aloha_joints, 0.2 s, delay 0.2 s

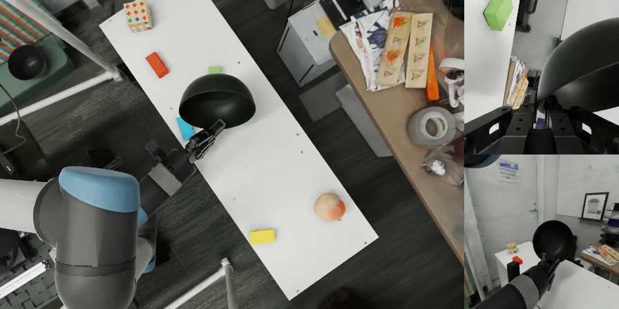R joints -213 -25 119 -262 -43 -107, 628 -29 115, 96 26 -14, 10 18 98, 8. Camera 607 -137 1026, 2 4 -100, 86 -50 0
[-3.712, -0.438, 2.077, -4.568, -0.748, -1.875, 0.10]

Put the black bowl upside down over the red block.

[-3.703, -0.359, 2.011, -4.728, -0.640, -1.535, 0.00]
